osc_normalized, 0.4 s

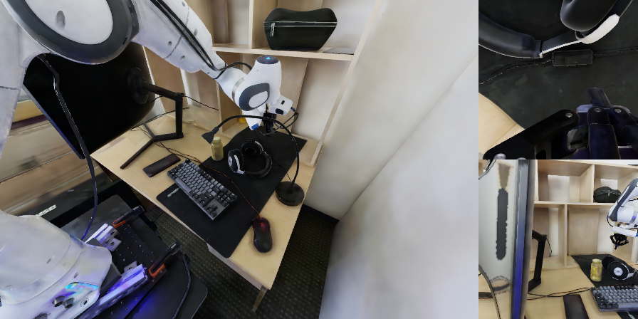R 771 -154 159, 32 4 -95, 62 75 24, 0. Camera 160 -417 554, 62 44 -65, 58 -81 0

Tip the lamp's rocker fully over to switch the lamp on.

[0.039, -0.066, -0.177, 0.045, 0.015, 0.043, 0.99]
